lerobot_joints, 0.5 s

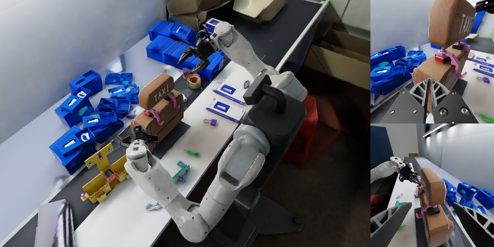R joints -54 -45 86 -94 24 40 79, 467 -169 369, 31 88 -35, 95 -32 1, 82. L joints 80 -52 -92 -107 -22 39 -51, 487 162 237, 57 -73 -38, -78 -62 1, 0. Camera -124 705 1227, 36 -53 -77, -83 -56 0
{"right_j1.pos": -54.0, "right_j2.pos": -44.6, "right_j3.pos": 86.0, "right_j4.pos": -94.5, "right_j5.pos": 23.9, "right_j6.pos": 39.9, "right_j7.pos": 79.0, "right_grip.pos": 100, "left_j1.pos": 80.4, "left_j2.pos": -51.7, "left_j3.pos": -91.8, "left_j4.pos": -106.7, "left_j5.pos": -22.2, "left_j6.pos": 38.5, "left_j7.pos": -51.1, "left_grip.pos": 0}

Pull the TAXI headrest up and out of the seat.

{"right_j1.pos": -24.6, "right_j2.pos": -56.3, "right_j3.pos": 58.7, "right_j4.pos": -71.6, "right_j5.pos": 21.3, "right_j6.pos": 33.8, "right_j7.pos": 85.5, "right_grip.pos": 100, "left_j1.pos": 70.3, "left_j2.pos": -55.6, "left_j3.pos": -82.7, "left_j4.pos": -100.2, "left_j5.pos": -20.5, "left_j6.pos": 35.9, "left_j7.pos": -52.1, "left_grip.pos": 0}
